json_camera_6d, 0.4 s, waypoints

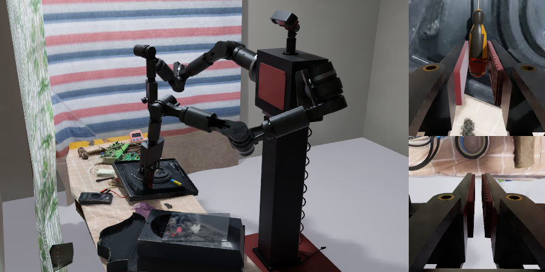R -263 -68 2268, -1 94 34, -32 -32 89, 6. L -232 190 1833, -16 78 60, 61 -40 68, 18. Camera 867, 0 -94 -34
{"right": {"position": [-0.263, -0.068, 2.268], "rotation": [-0.947, 0.099, -0.304, -0.320, -0.325, 0.890], "gripper": 0.006}, "left": {"position": [-0.232, 0.190, 1.833], "rotation": [-0.773, -0.482, 0.411, 0.612, -0.400, 0.682], "gripper": 0.018}}

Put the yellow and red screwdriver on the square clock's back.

{"right": {"position": [-0.263, -0.068, 2.268], "rotation": [-0.947, 0.100, -0.306, -0.322, -0.325, 0.889], "gripper": 0.008}, "left": {"position": [-0.233, 0.196, 1.835], "rotation": [-0.774, -0.481, 0.411, 0.611, -0.399, 0.683], "gripper": 0.031}}
